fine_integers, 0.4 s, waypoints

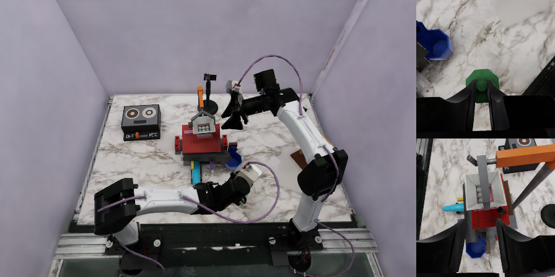R 370 -35 289, 3 91 -41, 100 -4 -1, 46. L 171 -101 135, 59 -61 -53, -73 -68 -4, 16. Camera -158 45 954, 56 -2 -83, -2 -100 2
37018,-3501,28949,-15507,-14726,-9934,4616,17095,-10125,13497,22603,-10098,12709,1588

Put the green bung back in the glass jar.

37473,-3448,29287,-15297,-14752,-10204,4694,17032,-10726,13227,22110,-9837,12822,0
